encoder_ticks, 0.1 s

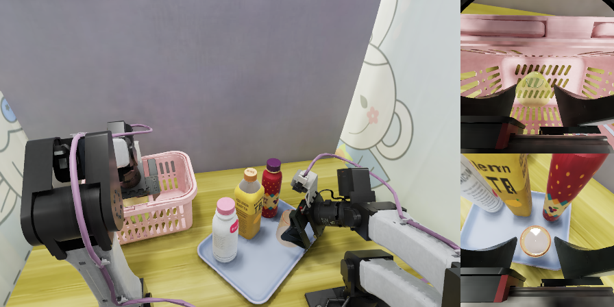R joints -7 38 11 -17 -45 -35, 196 -145 57, 58 64 -50, 74 -67 0, 87. L joints 3 88 54 -25 -1 -3, 343 253 68, 51 5 -86, 11 -99 1, 86. Camera -237 92 635, 79 -14 -60, -18 -98 0
1973,2483,2170,1853,1537,1650,87,2086,3053,2664,1765,2036,2019,86

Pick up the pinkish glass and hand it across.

1976,2483,2170,1853,1539,1650,46,2088,3050,2672,1754,2040,2021,87
